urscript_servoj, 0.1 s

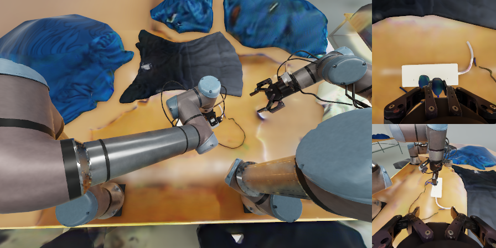R joints 54 -90 111 -78 -62 36, 411 -342 206, -12 66 -74, 98 18 0, 88. L joints 26 -69 104 -126 -89 -244, 376 -98 82, 1 0 -100, 1 -100 0, 33. Camera 77 -8 764, 38 -2 -92, -2 -100 1
servoj([0.9402, -1.5664, 1.9410, -1.3633, -1.0840, 0.6308]) # right
rq_move(0) # right
servoj([0.4513, -1.2027, 1.8146, -2.1960, -1.5520, -4.2604]) # left
rq_move(158) # left

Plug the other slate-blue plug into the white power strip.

servoj([0.9401, -1.5650, 1.9402, -1.3610, -1.0840, 0.6287]) # right
rq_move(1) # right
servoj([0.4536, -1.1934, 1.8152, -2.2070, -1.5498, -4.2623]) # left
rq_move(254) # left
